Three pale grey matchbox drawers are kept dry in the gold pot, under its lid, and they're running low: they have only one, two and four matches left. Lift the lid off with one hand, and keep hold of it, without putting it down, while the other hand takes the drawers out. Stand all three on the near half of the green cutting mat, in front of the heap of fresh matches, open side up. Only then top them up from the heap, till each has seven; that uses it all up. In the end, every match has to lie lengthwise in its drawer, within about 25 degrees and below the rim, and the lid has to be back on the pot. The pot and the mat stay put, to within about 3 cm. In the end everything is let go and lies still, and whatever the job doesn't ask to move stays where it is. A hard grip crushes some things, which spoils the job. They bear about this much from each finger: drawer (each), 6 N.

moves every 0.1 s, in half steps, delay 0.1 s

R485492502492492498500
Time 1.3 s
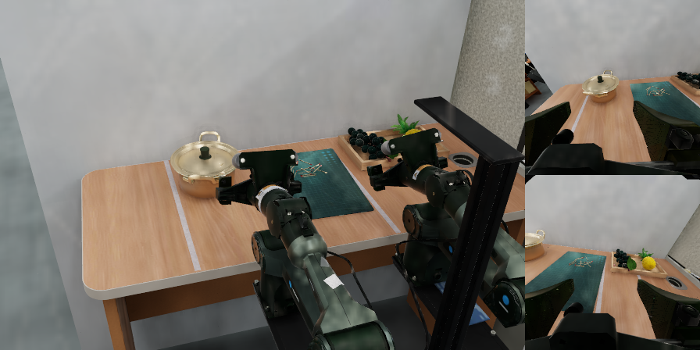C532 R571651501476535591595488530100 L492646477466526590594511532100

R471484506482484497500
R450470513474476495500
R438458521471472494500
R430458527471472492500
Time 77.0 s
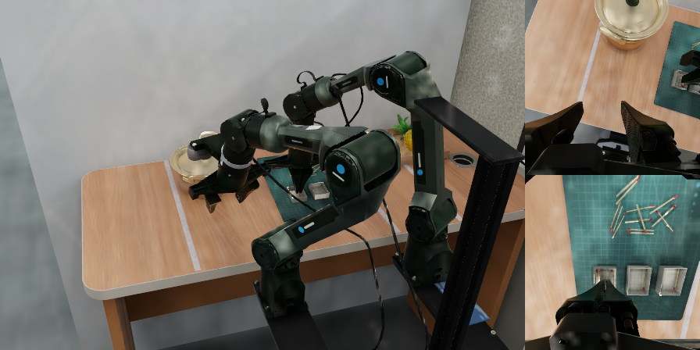C532 R521678512498600501597501524001 L481657470480592533585500553060

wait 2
R504506499497498497500
R509516498494494492500
R509514498494496492500
R509512496495496494500
R507506496
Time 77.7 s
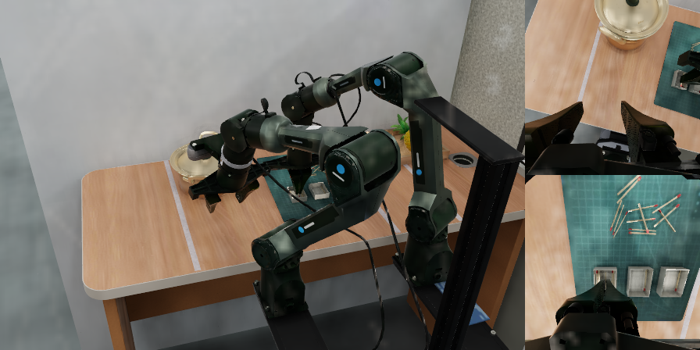C532 R521679512500600500597500524001 L481657470480592533585500553060

R505504497
R505506497499498498514
R505506497499498498507
R505504497
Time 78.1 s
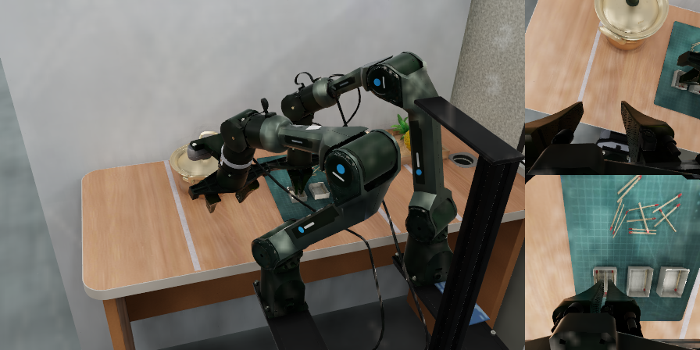C532 R521679512500600500597500525007 L481657470480592533585500553060

R505504497
R505504497
R505504497
R505502497
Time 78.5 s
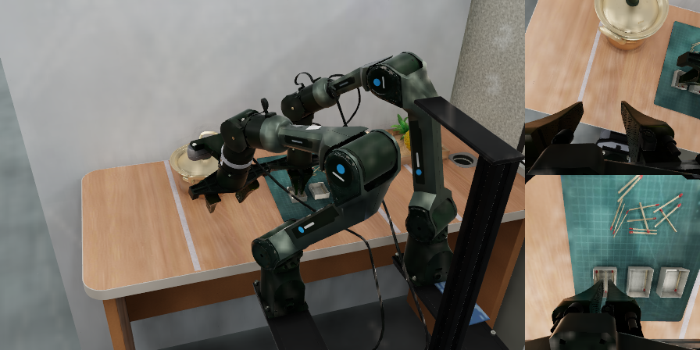C532 R521679512500600499597500525005 L481657470480592533585500553060

R502482499
R502462499
R506464523502492501500
R504470551507484504500
R507482577508476507500
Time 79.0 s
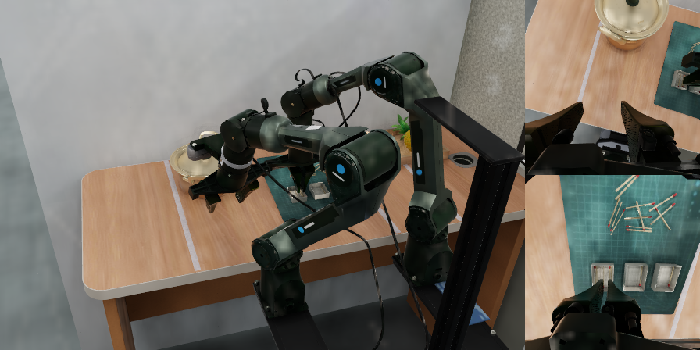C532 R522677512502600498596499528005 L481657470480592533585500553060

R511488591509470505500
R515492592510470503500
R513492585510470503506
R512490574508474502506
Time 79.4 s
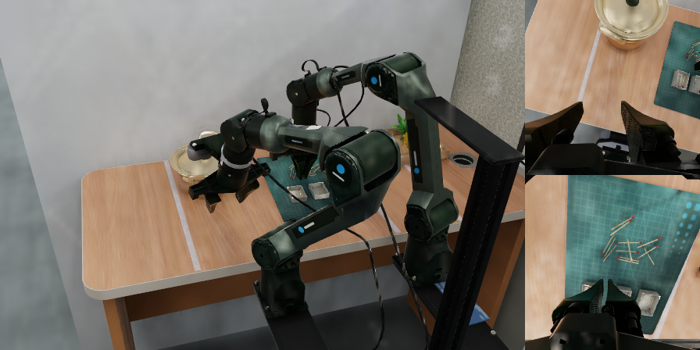C532 R524676525499600501591500542006 L481657470480592533585500553060

R508490565507478504500
R507490554505482504500
R506492545506486502500
R502492536506490502500
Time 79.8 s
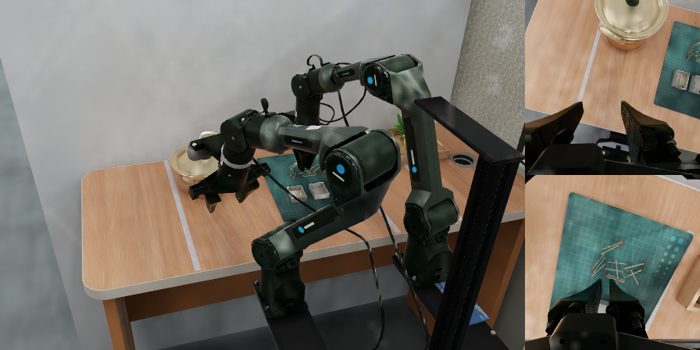C532 R526676534498600503585500553010 L481657470480592533585500553060

R500498527504494501500
R503502524502496501500
R504504522500496500500
R505506520
